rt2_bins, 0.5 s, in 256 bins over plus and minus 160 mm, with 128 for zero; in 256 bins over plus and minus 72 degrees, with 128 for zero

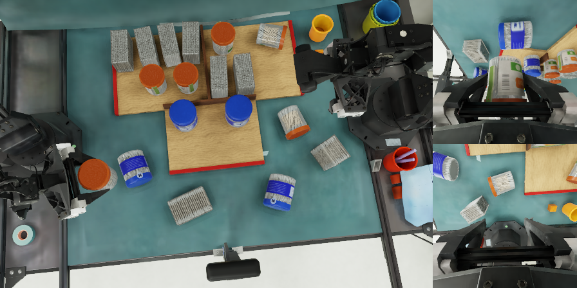R 6 -258 229, 1 7 -100, 100 -2 0, 67. L -118 271 175, 12 -63 -77, 98 21 -2, 59. Camera -236 12 930, 21 -1 -98, -10 -99 -1

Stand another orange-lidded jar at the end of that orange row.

0 128 128 128 128 128 128 0 213 114 150 128 130 160 109
